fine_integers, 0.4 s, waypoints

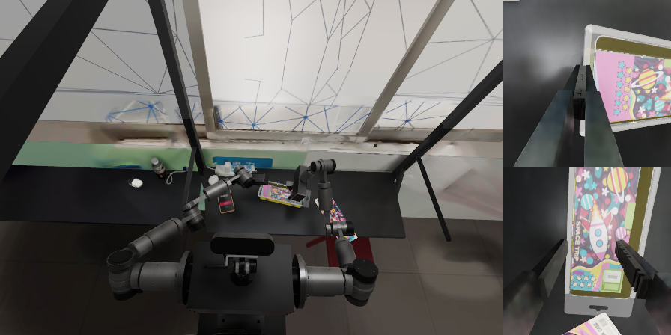R 483 -231 101, 6 20 -98, 99 -14 3, 44. L 547 -70 57, 24 -34 -91, -15 -94 31, 0. Camera -134 -8 1361, 52 -1 -85, 2 -100 3
48262,-23054,10136,-22730,-19792,-2653,4403,54731,-7038,5710,27738,-1558,3703,0

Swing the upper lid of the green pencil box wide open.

49310,-23567,9929,-22744,-19725,-2566,4246,54858,-6700,5540,27764,-1472,3495,0
